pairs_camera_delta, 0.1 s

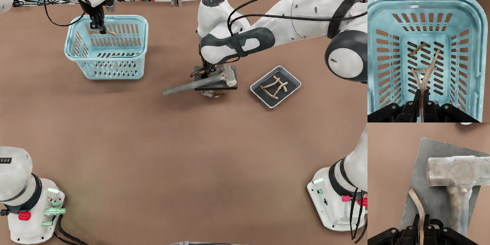R 93 -213 1185, 1 44 90, 26 87 -43, 9. L -315 -359 1126, 6 44 89, 1 90 -44, 9. Camera 1071, -1 -45 -89

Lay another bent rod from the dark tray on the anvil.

R: position x=+0 y=+0 z=+0 rotation rx=-0.1 ry=-0.1 rz=+0.0 grip=-9 | L: position x=+35 y=+0 z=+12 rotation rx=-0.1 ry=-0.3 rz=-0.2 grip=-9
